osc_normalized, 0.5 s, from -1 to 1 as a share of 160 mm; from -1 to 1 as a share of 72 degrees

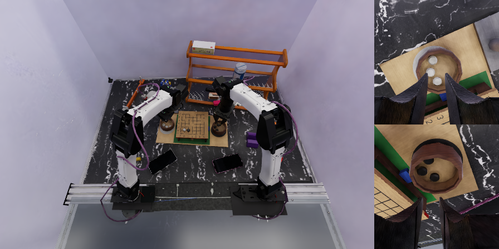R 340 -125 90, 6 -1 -100, -54 -84 -3, 22. L 369 172 101, 30 54 -79, 88 -47 1, 22. Camera -117 18 845, 51 3 -86, 0 -100 -4

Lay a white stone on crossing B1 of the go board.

[0.009, 0.004, 0.001, -0.001, -0.001, 0.002, 0.54, 0.001, -0.003, 0.003, 0.004, -0.002, 0.001, 0.55]
